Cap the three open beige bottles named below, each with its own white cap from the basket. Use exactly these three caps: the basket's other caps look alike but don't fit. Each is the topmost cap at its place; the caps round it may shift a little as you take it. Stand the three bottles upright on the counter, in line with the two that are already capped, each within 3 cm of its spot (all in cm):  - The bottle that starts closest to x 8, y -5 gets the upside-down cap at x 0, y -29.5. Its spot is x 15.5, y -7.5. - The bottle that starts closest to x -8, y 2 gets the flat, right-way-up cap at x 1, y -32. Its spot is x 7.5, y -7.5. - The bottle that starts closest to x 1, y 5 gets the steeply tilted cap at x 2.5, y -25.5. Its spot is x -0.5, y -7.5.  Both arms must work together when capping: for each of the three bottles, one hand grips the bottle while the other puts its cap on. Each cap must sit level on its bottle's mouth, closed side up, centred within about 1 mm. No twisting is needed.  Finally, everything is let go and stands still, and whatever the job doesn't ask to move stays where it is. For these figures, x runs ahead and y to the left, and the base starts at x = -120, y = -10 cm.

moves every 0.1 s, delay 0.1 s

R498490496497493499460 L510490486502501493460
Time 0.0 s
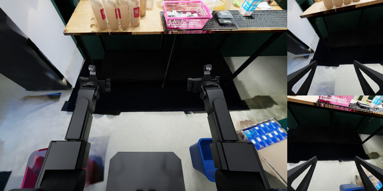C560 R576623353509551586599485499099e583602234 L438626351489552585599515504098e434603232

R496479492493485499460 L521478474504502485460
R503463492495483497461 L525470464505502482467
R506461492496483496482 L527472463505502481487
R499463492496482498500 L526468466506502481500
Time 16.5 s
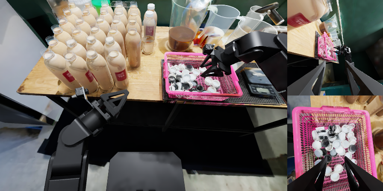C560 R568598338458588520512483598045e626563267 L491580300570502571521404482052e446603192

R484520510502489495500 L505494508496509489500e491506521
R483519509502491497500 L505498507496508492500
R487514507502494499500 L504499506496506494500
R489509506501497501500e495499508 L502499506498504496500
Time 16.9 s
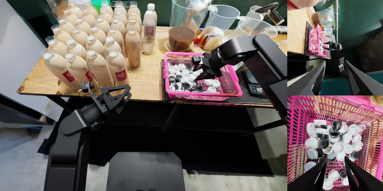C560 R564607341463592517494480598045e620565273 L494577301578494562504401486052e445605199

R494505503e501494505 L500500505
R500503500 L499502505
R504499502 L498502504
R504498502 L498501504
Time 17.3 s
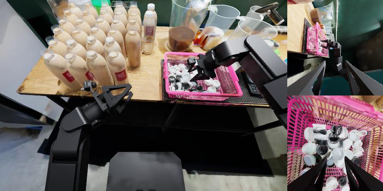C560 R560609341461591516491480598045e619566275 L495576302580493560501401487052e445605200

R505498503 L498501504
R505498503 L499501504
R503498502 L499501502
R502499502
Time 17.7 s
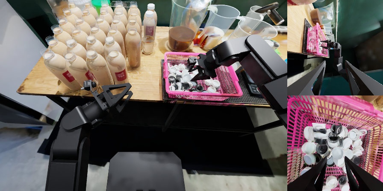C560 R561609341462591516492479597045e619565274 L494576302580493560501401487052e445605201

hold
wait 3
R497508503
R494516506
R490519505
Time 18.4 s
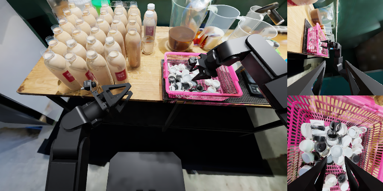C560 R564610343464592517492478597045e619565275 L494577303580493560501401488052e445605201

R481520501e492502507
R483516499e497496507
R493517494498497497500
R500507500
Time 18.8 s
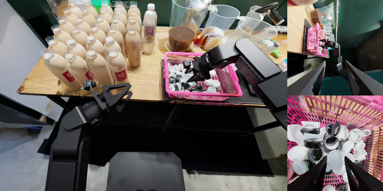C560 R559615344462591517492478597045e617566277 L494577303580493560501401487052e444605201

R500504499
R498503499
R498503498
R498503498
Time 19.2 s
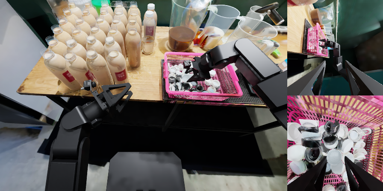C560 R560616345462591517492478597045e617565277 L494577303580493560501401487052e444605201

R498503498
R498503498499500500479
R498503499499500500479
R498502499500500501488
R498501499500500501489
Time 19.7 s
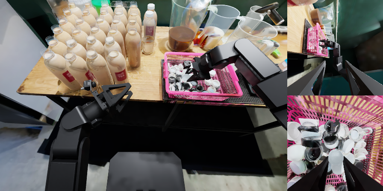C560 R560616345463591517492479597037e617565277 L494577303580493560501401487052e444605201

R499501499500500500489
R500489499 L502499501498502497500
R502478498 L504497501497504495500
R505461497501501510490e521479494 L505496503497505493500
